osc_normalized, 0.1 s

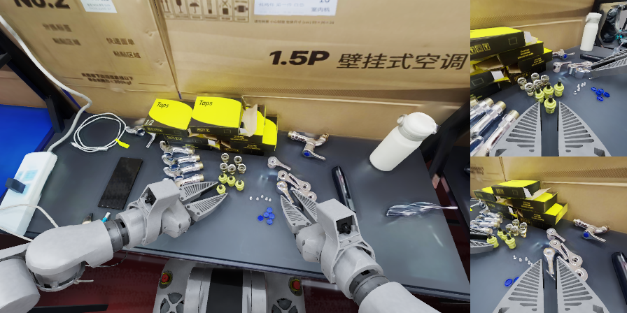R 564 -151 36, 76 30 -57, 37 -93 0, 24. L 584 33 21, 58 -64 -50, -74 -67 0, 32. Camera 353 -37 562, 53 5 -85, 5 -100 -2

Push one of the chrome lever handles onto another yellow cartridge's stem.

[0.000, 0.000, 0.000, 0.000, 0.000, 0.000, 0.62, 0.000, 0.000, 0.000, 0.000, 0.000, 0.000, 0.50]
